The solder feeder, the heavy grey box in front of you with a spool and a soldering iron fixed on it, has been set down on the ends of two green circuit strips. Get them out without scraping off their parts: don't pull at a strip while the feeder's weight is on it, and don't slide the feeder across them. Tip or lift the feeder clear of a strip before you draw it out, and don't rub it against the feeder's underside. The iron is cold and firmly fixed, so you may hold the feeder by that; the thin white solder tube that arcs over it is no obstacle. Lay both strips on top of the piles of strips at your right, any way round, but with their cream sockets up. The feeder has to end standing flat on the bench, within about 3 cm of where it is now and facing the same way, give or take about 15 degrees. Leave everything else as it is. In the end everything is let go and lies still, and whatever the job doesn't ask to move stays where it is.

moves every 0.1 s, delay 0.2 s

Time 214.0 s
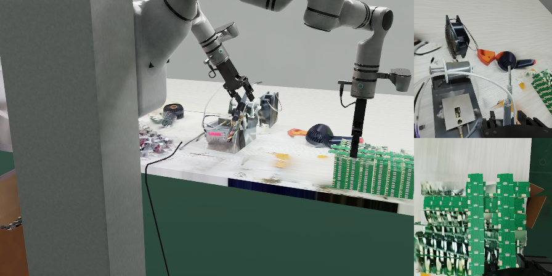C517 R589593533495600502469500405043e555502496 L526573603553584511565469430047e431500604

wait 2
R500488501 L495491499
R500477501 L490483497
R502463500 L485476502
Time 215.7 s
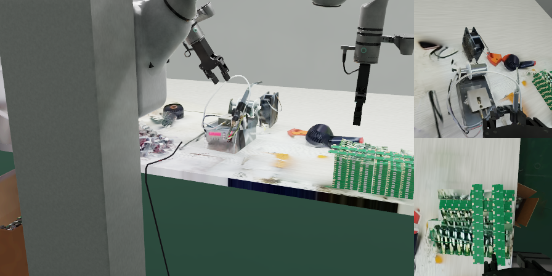C517 R589572533495600502469500405043e557490494 L508559609552585511565469430047e415493616

hold
hold
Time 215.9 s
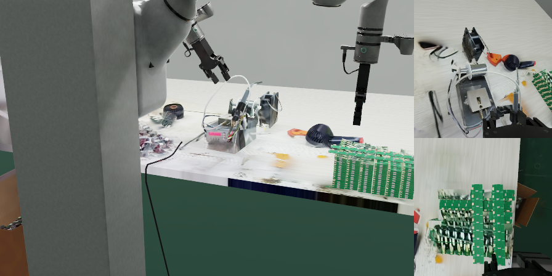C517 R589571533495600502469500405043e557490494 L508559609552585511565469430047e415493616

hold
hold
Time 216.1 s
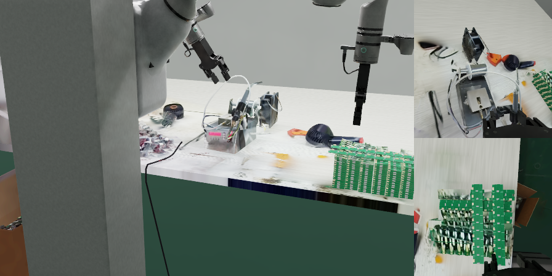C517 R589571533495600502469500405043e557490494 L508559609552585511565469430047e415493616

hold
hold
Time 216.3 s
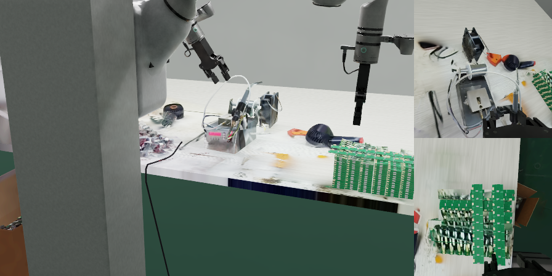C517 R589571533495600502469500405043e557490494 L508559609552585511565469430047e415493616

hold
hold
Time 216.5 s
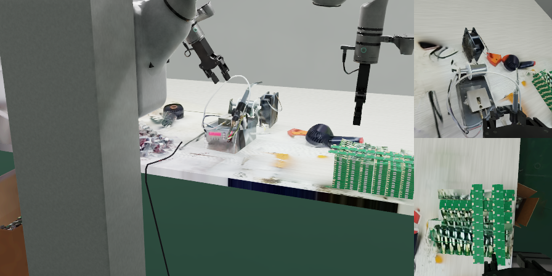C517 R589571533495600502469500405043e557490494 L508559609552584511565469430047e415493616

done
